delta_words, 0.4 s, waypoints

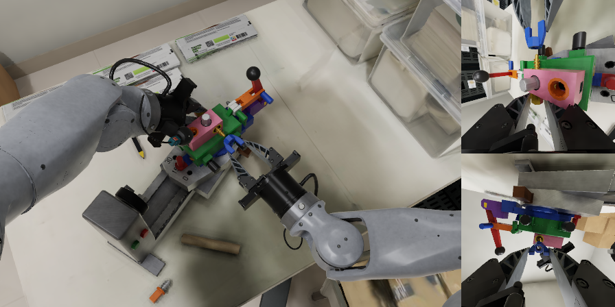R 15 657 346, -67 1 74, -73 15 -66, 33. L -63 654 429, 54 70 46, -52 71 -47, 21. Camera 809, 0 89 46, 100 0 0

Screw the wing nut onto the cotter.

R left 2 down 4 away 6 tipaway 0 close 33 L right 2 near 2 tipaway 0 close 21
